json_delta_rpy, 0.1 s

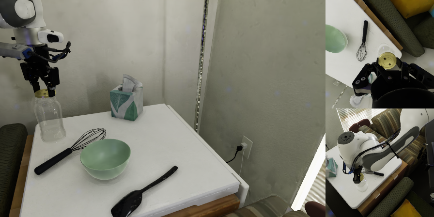R 678 357 188, 0 0 -100, -18 98 0, 66. Camera 328 -347 492, 75 48 -45, 55 -83 4

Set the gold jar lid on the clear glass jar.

{"arm": {"position": {"x": 0.2, "y": -0.3, "z": 0.5}, "grip": 0.29}}
